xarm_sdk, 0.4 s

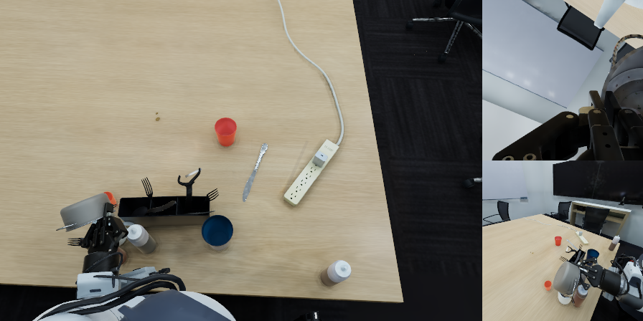R 429 409 221, 99 12 -8, -14 85 -50, 8. Camera 171 92 986, 46 -1 -89, 0 -100 1
arm.set_servo_cartesian([429.2, 409.1, 221.0, -99.0, 59.6, -90.8])
arm.set_gripper_position(81)

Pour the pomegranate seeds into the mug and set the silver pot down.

arm.set_servo_cartesian([460.3, 424.8, 209.2, -126.5, 46.2, -113.1])
arm.set_gripper_position(3)
